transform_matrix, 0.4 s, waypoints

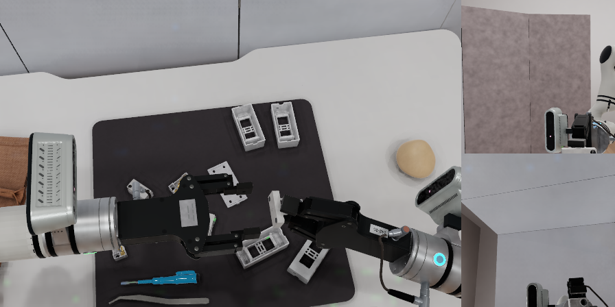R 285 -55 256, 38 90 20, 0 21 -98, 20. L 290 -6 259, 0 -100 -6, -100 0 0, 48. Camera 92 34 789, 45 -6 -89, -13 -99 0
right matrix: 0.926 0.004 0.378 0.285 -0.371 0.210 0.905 -0.055 -0.076 -0.978 0.195 0.256; gripper: 0.020
left matrix: -0.004 -1.000 0.002 0.290 -0.063 -0.002 -0.998 -0.006 0.998 -0.004 -0.063 0.259; gripper: 0.048

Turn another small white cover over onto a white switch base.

right matrix: 0.926 0.005 0.378 0.285 -0.371 0.209 0.905 -0.055 -0.075 -0.978 0.195 0.256; gripper: 0.000
left matrix: -0.004 -1.000 -0.001 0.289 -0.065 0.001 -0.998 -0.029 0.998 -0.004 -0.065 0.260; gripper: 0.049
